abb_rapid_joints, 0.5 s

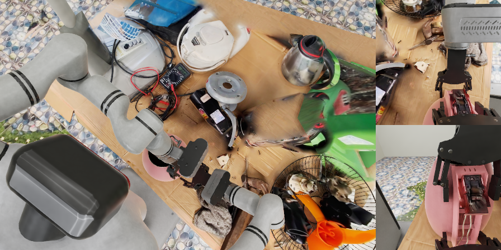R joints 11 111 -84 -55 -108 -88 62, 214 -122 54, -6 77 -64, 100 8 0, 64. L joints -77 -113 139 87 117 75 -191, 214 -95 149, 2 -26 -97, -100 -7 0, 64. Camera 158 -155 960, 20 14 -97, 57 -83 0
T_ROB_R: MoveAbsJ [11.2,111.4,-84.1,-55.2,-108.1,-88.2,62.2], vmax, fine, tool0;
T_ROB_R: g_MoveTo 64.2;
T_ROB_L: MoveAbsJ [-77.4,-112.9,139.0,87.5,117.4,74.7,-191.4], vmax, fine, tool0;
T_ROB_L: g_MoveTo 64.2;

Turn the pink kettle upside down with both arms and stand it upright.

T_ROB_R: MoveAbsJ [11.2,111.2,-85.7,-54.5,-106.8,-86.5,62.2], vmax, fine, tool0;
T_ROB_L: MoveAbsJ [-78.6,-112.4,141.4,86.4,116.2,71.7,-192.0], vmax, fine, tool0;
